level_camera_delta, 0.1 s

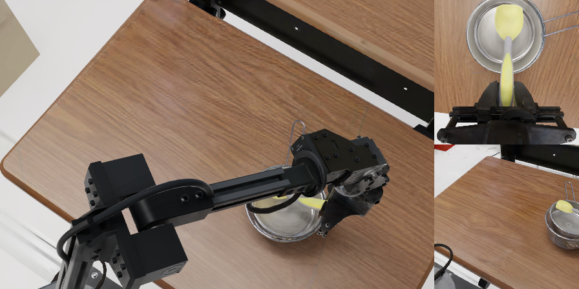R 146 755 246, -3 100 -1, 46 2 89, 16. Camera 866, 0 91 40, 100 0 0

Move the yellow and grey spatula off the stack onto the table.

R503486501501500497484
